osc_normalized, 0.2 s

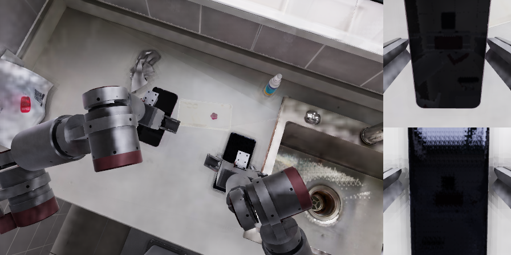R 411 -105 3, 34 1 -94, 2 -100 -1, 81. L 436 127 74, 21 0 -98, -2 -100 0, 71. Camera 275 -32 810, 23 8 -97, 35 -94 0

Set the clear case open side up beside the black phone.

[0.010, 0.004, 0.078, -0.003, -0.013, 0.000, -1.00, 0.000, 0.000, 0.000, 0.000, 0.000, 0.000, -0.41]
